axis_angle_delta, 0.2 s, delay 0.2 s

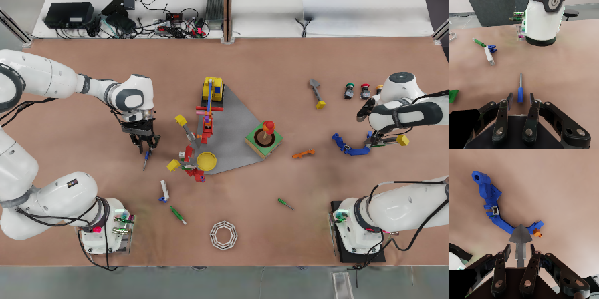R 321 -665 89, -26 -28 -93, 74 -67 0, 48. L 286 394 25, -66 11 -75, 15 99 1, 40. Camera -83 20 1058, 34 0 -94, 0 -100 0

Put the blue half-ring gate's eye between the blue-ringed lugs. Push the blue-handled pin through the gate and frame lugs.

right position: -0.6 -0.5 -0.4; rotation: -0.37 -0.04 0.93 1.2; gripper: 4.9
left position: -0.6 -0.2 -0.5; rotation: -0.67 -0.60 0.43 1.1; gripper: 4.0
